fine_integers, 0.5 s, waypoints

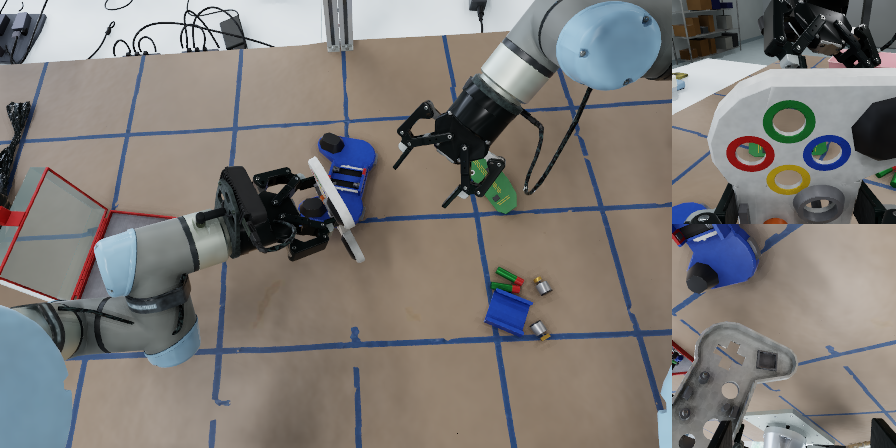R 501 -111 219, -40 58 -71, -62 -74 -26, 88. L 497 20 205, 41 -86 -31, -90 -43 0, 74. Camera 171 -12 823, 42 4 -91, -3 -100 -6
50145,-11096,21866,-24245,7403,8211,8759,49747,1972,20450,18073,-11396,13137,7426

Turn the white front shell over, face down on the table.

51145,-1092,17795,-17952,11454,13088,8760,49760,1966,20506,18060,-11403,13161,3462
